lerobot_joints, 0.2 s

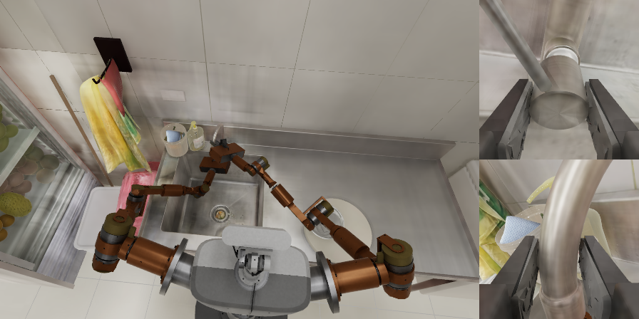R joints 150 -108 -113 -54 18 27 30, 623 214 575, 68 71 -20, 59 -69 -42, 18. L joints 43 76 -5 -63 42 55 -137, 702 198 377, 97 -16 -19, -12 -97 21, 23. Camera -187 35 1641, 56 3 -83, 9 -100 2
{"right_j1.pos": 150.3, "right_j2.pos": -108.3, "right_j3.pos": -113.2, "right_j4.pos": -53.9, "right_j5.pos": 17.5, "right_j6.pos": 27.3, "right_j7.pos": 29.6, "right_grip.pos": 22, "left_j1.pos": 42.8, "left_j2.pos": 76.2, "left_j3.pos": -4.8, "left_j4.pos": -62.8, "left_j5.pos": 41.7, "left_j6.pos": 55.3, "left_j7.pos": -137.3, "left_grip.pos": 28}

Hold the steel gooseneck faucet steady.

{"right_j1.pos": 151.1, "right_j2.pos": -107.4, "right_j3.pos": -115.4, "right_j4.pos": -54.2, "right_j5.pos": 17.1, "right_j6.pos": 27.5, "right_j7.pos": 32.7, "right_grip.pos": 0, "left_j1.pos": 42.6, "left_j2.pos": 76.1, "left_j3.pos": -4.8, "left_j4.pos": -62.4, "left_j5.pos": 41.8, "left_j6.pos": 54.6, "left_j7.pos": -137.6, "left_grip.pos": 0}
